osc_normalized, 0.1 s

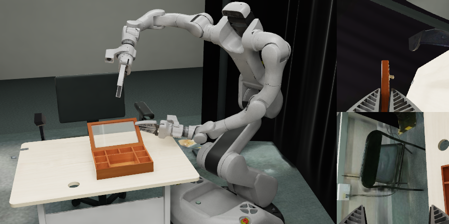R 580 -175 372, 58 54 -61, -27 -58 -77, 79. L 390 -310 107, 73 -67 14, -18 -38 -91, 10. Base. Camera 1454 1182 847, -61 -71 -34, -76 65 0

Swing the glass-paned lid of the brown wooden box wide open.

[0.000, 0.000, 0.000, 0.000, 0.000, 0.000, -0.34, -0.002, -0.011, -0.041, 0.072, -0.032, 0.001, 1.00, 0.000, 0.000, 0.000]
